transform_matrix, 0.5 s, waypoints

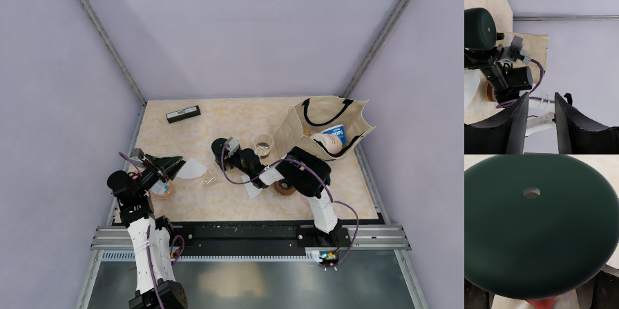R 356 98 47, 63 75 -18, 76 -65 0, 76. L 217 228 256, 81 -58 -2, 1 -3 100, 29. Camera -106 20 854, 50 3 -87, 1 -100 -3
right matrix: 0.117 0.764 0.635 0.356 0.143 -0.645 0.750 0.098 0.983 0.003 -0.185 0.047; gripper: 0.076
left matrix: 0.581 0.006 0.814 0.217 0.814 -0.026 -0.581 0.228 0.018 1.000 -0.020 0.256; gripper: 0.029

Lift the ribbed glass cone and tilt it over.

right matrix: 0.092 0.769 0.632 0.356 0.113 -0.639 0.761 0.102 0.989 0.001 -0.146 0.040; gripper: 0.036
left matrix: 0.581 0.067 0.811 0.219 0.813 0.002 -0.583 0.228 -0.041 0.998 -0.053 0.244; gripper: 0.030
